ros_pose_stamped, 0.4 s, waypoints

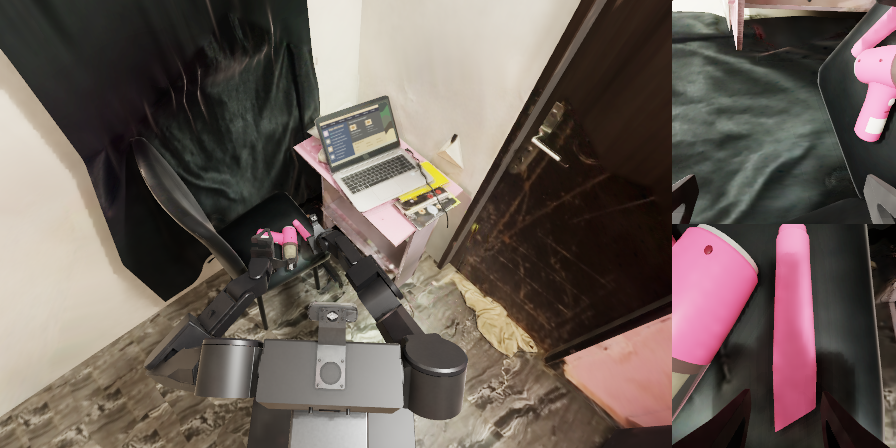R 571 98 -176, 40 47 -79, 60 -78 -16, 41. L 447 227 32, 94 -2 -34, -34 1 -94, 99. Camera -129 -14 1110, 52 2 -85, 3 -100 0
right_pose: {position: {x: 0.5712, y: 0.0983, z: -0.1761}, orientation: {x: -0.903, y: -0.281, z: -0.275, w: 0.175}}
right_gripper: {position: 0.0411}
left_pose: {position: {x: 0.4470, y: 0.2267, z: 0.0321}, orientation: {x: -0.571, y: 0.585, z: -0.410, w: 0.404}}
left_gripper: {position: 0.0992}

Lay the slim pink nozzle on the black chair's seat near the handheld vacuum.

right_pose: {position: {x: 0.5440, y: 0.0721, z: -0.1132}, orientation: {x: -0.899, y: -0.274, z: -0.288, w: 0.184}}
right_gripper: {position: 0.0419}
left_gripper: {position: 0.0991}
